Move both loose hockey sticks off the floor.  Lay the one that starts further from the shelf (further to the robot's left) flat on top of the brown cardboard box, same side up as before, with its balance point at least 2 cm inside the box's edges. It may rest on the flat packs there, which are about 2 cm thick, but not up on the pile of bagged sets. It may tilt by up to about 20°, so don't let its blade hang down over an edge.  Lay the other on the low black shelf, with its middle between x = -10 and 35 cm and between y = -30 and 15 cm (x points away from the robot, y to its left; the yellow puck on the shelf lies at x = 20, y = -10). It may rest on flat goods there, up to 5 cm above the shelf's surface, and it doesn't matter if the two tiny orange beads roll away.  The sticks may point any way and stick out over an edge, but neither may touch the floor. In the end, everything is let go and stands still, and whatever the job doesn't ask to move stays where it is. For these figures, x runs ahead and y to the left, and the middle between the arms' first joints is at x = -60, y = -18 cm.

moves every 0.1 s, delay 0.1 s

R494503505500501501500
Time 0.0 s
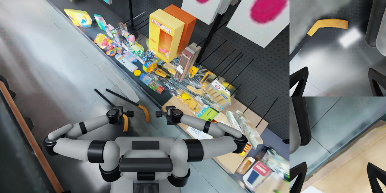C564 R544750328501600501498499600089e600664276 L451749327497600500505500400089e400662271

R488507508500503503500
R472515519501506506495
R462522526501509508495
R452526530501509511492e479545536
R449528530501509512495e475547532
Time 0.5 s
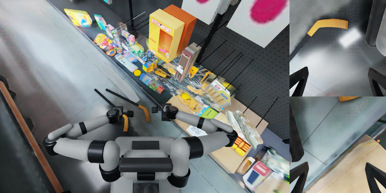C564 R533755337492600504507496600084e596675284 L451749327497600500505500400089e400662271

R453530532501510511493
R453532531501510511495
R455538527500510511492
R456540527500509511495
R459542528501509510493
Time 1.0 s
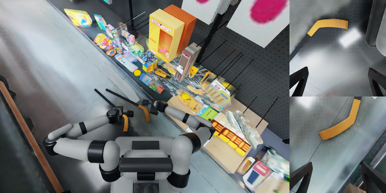C564 R512770354475596511525495597072e582699295 L451749327497600500505500400089e400662271

R459543528501508510495
R462546526501508511492
R465548526501508510495
R468548524501508509494
R467546522501507509500
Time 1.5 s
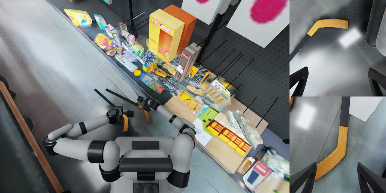C564 R496793370462590520540497591060e563717297 L451749327497600500505500400089e400662271

R473532516501505508500
R480521509500503505500
R489508504
R494502502
R497500500
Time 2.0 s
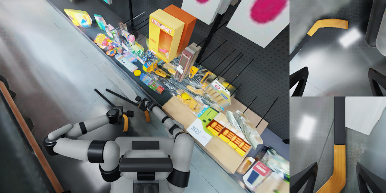C564 R488805375456587523547500588058e549723298 L451749327497600500505500400089e400662271

R497499501
R498499501
R498499501
hold
hold
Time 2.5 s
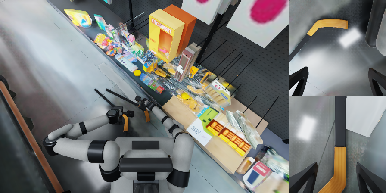C564 R487805376456586523547500588058e549723298 L451749327497600500505500400089e400662271

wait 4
R501508502
R501515504500499500500
R499524504
R494527504
R490519502
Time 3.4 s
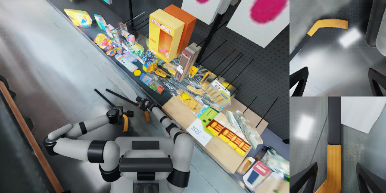C564 R489813378457587524547499588058e544722300 L451749327497600500505500400089e400662271

R488509500
R490500502500499502460
R495500500499499501460
R499500500499499500460
R501500500500500500475
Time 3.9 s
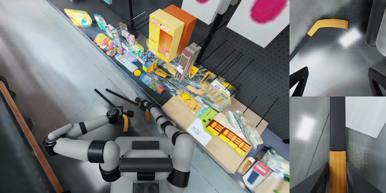C564 R486817378456586523546500589026e535720302 L451749327497600500505500400089e400662271

R500500499500500500475
R501500499500500500475
hold
hold
hold
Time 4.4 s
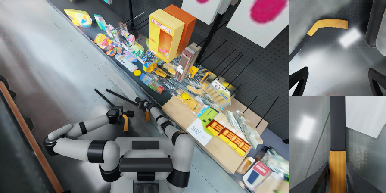C564 R486817378455586523546500589026e535720302 L451749327497600500505500400089e400662271

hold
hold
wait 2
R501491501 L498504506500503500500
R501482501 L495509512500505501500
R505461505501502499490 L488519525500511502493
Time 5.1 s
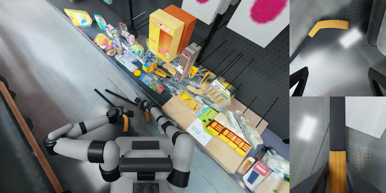C564 R485815377454586522545502589026e538720302 L450750328497600501502501400089e400662272

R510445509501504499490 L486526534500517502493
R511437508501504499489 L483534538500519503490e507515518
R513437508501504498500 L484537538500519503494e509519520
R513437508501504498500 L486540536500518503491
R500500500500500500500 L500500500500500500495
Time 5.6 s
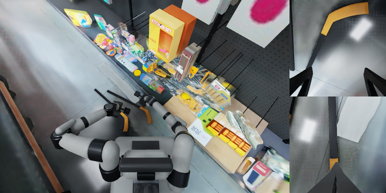C564 R487787379456586524550502586000e553717301 L441764346493600504473502404075e402668278

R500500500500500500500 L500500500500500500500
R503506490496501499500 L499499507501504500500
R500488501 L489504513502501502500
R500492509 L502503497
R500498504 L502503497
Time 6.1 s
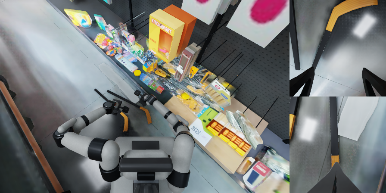C564 R487784378456587523551503586000e555716301 L439765350491599506471503404071e403670280

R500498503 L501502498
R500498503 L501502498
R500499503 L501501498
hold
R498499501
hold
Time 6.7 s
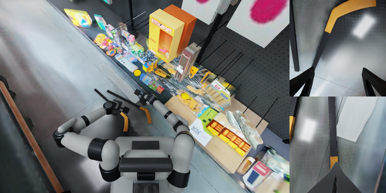C564 R487783379456587524551502586000e555716302 L440765349492600505470502405071e403670280

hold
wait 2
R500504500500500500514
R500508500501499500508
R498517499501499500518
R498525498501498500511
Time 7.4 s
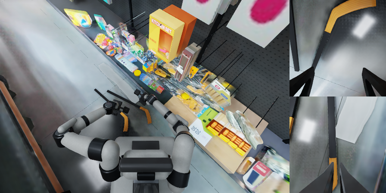C564 R487785380456586525550501587010e554716302 L440765349492600505470502405071e403670280

R496530496500498500524
R496530497500498499518
R494529497501498500525
R494526499501498501516
R496520498500498500514
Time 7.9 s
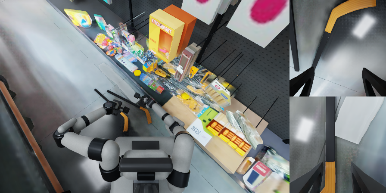C564 R486798380456586526547498588045e549719301 L440765349492600505470502405071e403670280

R497514497500499500507
R496505499
R499502499
hold
hold
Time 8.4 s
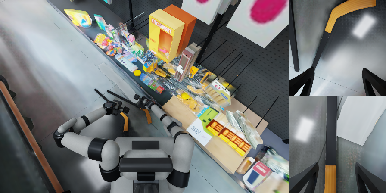C564 R485803380455585526546497589055e546720301 L440765349492600505470502405071e403670280

R499506497499500500500
R498511495498500500500
R495521493497499500500
R492526492497499500500
R490525494
R489520496
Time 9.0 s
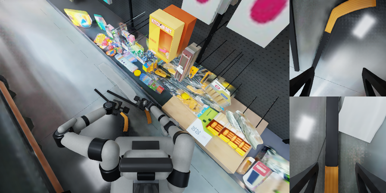C564 R485812378456587524546499589055e540719302 L440765349492600505470502405071e403670280

R490512498
R490508498
R492504498499499501460
R494502496499499501460
R496501497499499500460
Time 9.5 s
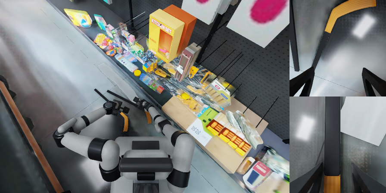C564 R483817379456587524546500589032e531718304 L440765349492600505470502405071e403670280

R499501498500500500478
R499501498500500500478
R501501498499500500478
R504501500
R503501500
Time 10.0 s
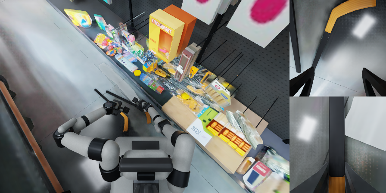C564 R481817378455586522546501589023e531718304 L440765349492600505470502405071e403670280

R502501500
R502501499
hold
R501501499
hold
hold
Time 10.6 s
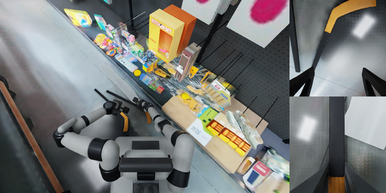C564 R481817378455586523546501589023e532717304 L440765349492600505470502405071e403671280

R501496500 L497507506500503501500
R501491500 L495513511500506501500
R502476504501501499490 L489529523500513501500
R503462509502502499490 L485540533500518502500
R503446514503503500490 L486553531500517502494
R504440514503503500490 L493559525499516501494
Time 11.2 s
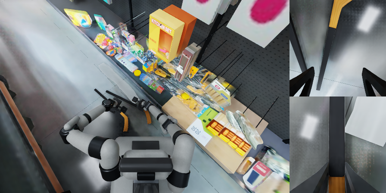C564 R481808376456587521547503588023e540715305 L434778359490599507453501412070e407679286

R502441509502502500490 L497562519499514501489
R501442508502502500490 L498560516500512501493
R502442511502503501490 L502544510499509500494
R504442514502504501490 L505530505499506499500
R514453525502506500490 L505512505500504499500
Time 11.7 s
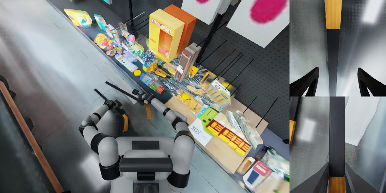C564 R484781380457587524552502585023e553709307 L430804367488599508436499423057e418697295

R523461537502508500490 L503503504
R529481542501509501490 L501499502
R529496541500509501490 L498499501
R520501537502506501490 L499499501
R512501532502504502490 L499499501
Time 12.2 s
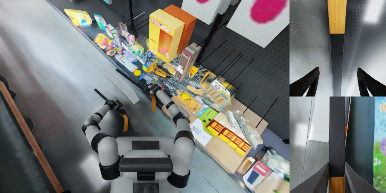C564 R500772398464588532566500575023e552701311 L431806368489599509434499425056e421699296

R502495525502502502490 L499499501
R497493517502501502490
R489493508502499502490
R489493505502498502490
R491494503
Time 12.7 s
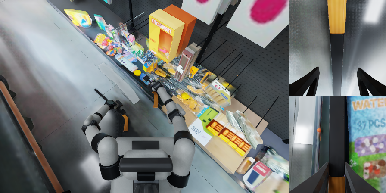C564 R505774406465588534570500572023e546697314 L431806368489599509434500425056e421699296

R492494503
R492493503
R492493503
R493494503
R493495502
R495497502
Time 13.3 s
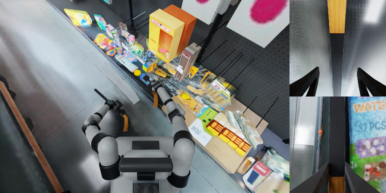C564 R504773406464587534569500572023e545697314 L431806368489599509434500425056e421699296

R498499501
hold
R502501499
R502501499
R502501499
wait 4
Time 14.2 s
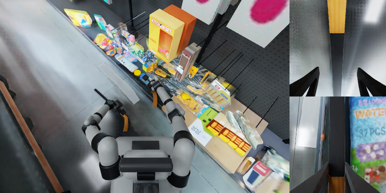C564 R503772407464586535568499573023e545697314 L431806368489599509434500425056e421699296

hold
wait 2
R500503500 L500503501
R499505500 L499506501
R499509498 L501513501
R496511499 L503520499500499499500
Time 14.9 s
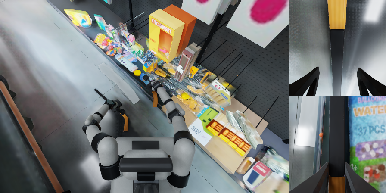C564 R504773407464587535569499573023e545697314 L430807369488599510434500425056e422700297

R495513498 L504523498
R495514498 L504523498
R496510499 L505517499
R496507499 L507513499
R496503499500500501522 L506508499499500499460
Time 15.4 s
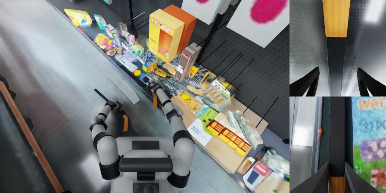C564 R504778406464587535569499572023e543698314 L429815370489599510435500424056e429705300

R496502500500500501522 L504504498499500499460
R497501500500500500520 L503502498500500499460
R497501500 L502502498500500500478
R498501499 L502502498500500500479
R499502499 L502502498500500500479
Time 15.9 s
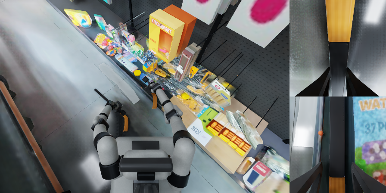C564 R503778406464587535569500572043e542699314 L430816370489599509435500424022e432706301

L502502498
L502502498
L502502498
L502502498
L502502498
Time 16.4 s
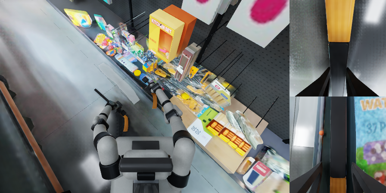C564 R503779406464587535569500572043e542699314 L430816370489599510435500424022e431706300

L501502498
L500502498
L500502498
L500502498
L501502499
R500491499 L501496498
R501482498 L502490499
R507461495 L504475499
R515445495 L501460502
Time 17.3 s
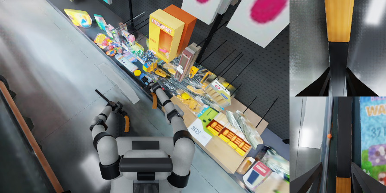C564 R500774404461586533568502573043e546698313 L433815367491599509435501424022e428704299

R526444481499499494500 L505444507
R533453465496497491500 L508436509502500502490
R540475450493496489500 L515436506
R546491443492497488500 L516437505
R546500439491496487500 L517438504
